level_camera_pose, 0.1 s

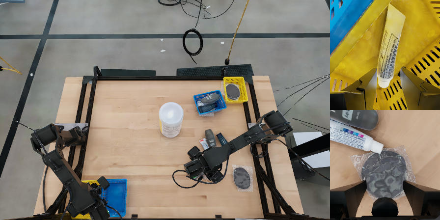R 178 997 142, 0 100 1, 65 0 -76, 66. L -349 976 12, -36 93 1, -67 -25 -70, 25. Camera 1011, 0 91 41, 100 0 0
R544749286500600501565500424066 L413744253464593501433475430025

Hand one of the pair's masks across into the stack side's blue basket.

R545748286500600501565501424025 L414739254464593501433476430024
